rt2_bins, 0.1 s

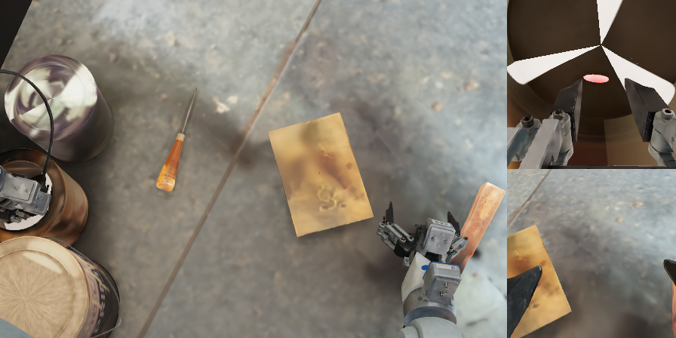R 427 -208 238, 81 12 -57, 14 -99 -1, 101. L 229 521 41, 0 0 -100, -100 -8 0, 37. Camera 136 3 1329, 24 8 -97, 31 -95 0

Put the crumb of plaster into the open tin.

0 128 128 128 128 128 128 0 128 127 133 128 128 128 160
